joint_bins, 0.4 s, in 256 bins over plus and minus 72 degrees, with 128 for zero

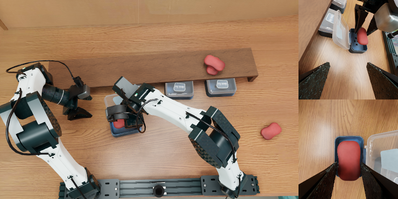R joints 50 120 91 -48 -17 -50, 253 120 65, -9 34 -94, 98 20 -2, 50. L joints 24 121 85 -85 39 109, 303 268 94, -12 -73 -67, -94 -14 32, 81. Camera 20 36 903, 35 -1 -94, -3 -100 -1

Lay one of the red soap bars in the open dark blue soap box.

128 128 127 128 128 128 129 128 128 128 128 128 128 227
